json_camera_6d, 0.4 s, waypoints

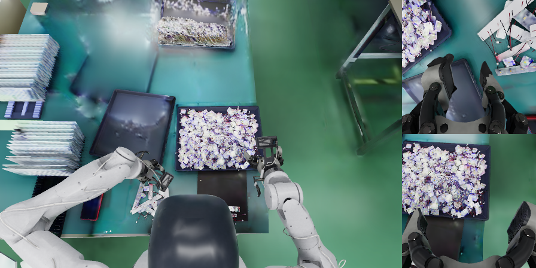R 227 64 1065, -11 -52 85, 99 -10 7, 121. L -182 163 1146, 36 25 90, -53 85 -2, 35. Camera 1220, 0 -41 -91
{"right": {"position": [0.227, 0.064, 1.065], "rotation": [-0.047, -0.850, -0.525, 0.993, -0.096, 0.066], "gripper": 0.121}, "left": {"position": [-0.182, 0.163, 1.146], "rotation": [0.767, 0.469, -0.438, -0.531, 0.847, -0.022], "gripper": 0.035}}

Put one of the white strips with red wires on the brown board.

{"right": {"position": [0.227, 0.064, 1.065], "rotation": [-0.047, -0.850, -0.525, 0.993, -0.096, 0.066], "gripper": 0.121}, "left": {"position": [-0.168, 0.183, 1.167], "rotation": [0.495, 0.767, -0.408, -0.849, 0.528, -0.036], "gripper": 0.034}}
